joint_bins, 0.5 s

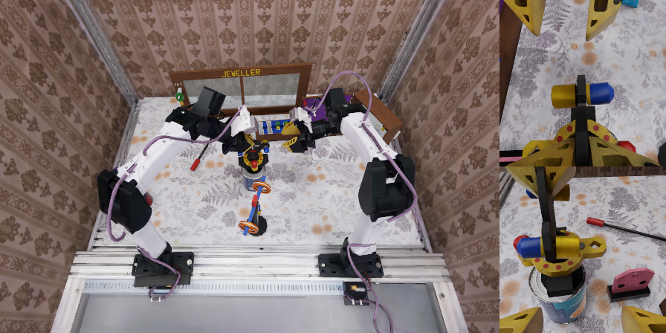R joints 7 102 87 -56 -64 -69, 349 -100 232, 0 91 -42, 100 0 0, 45. L joints -32 97 92 -50 38 40, 317 11 255, 9 -76 -64, -99 -13 1, 6. Camera -172 -22 947, 50 4 -86, 2 -100 -4

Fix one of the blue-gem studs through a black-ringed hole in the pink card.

128 128 128 128 128 128 125 105 101 94 165 67 58 0
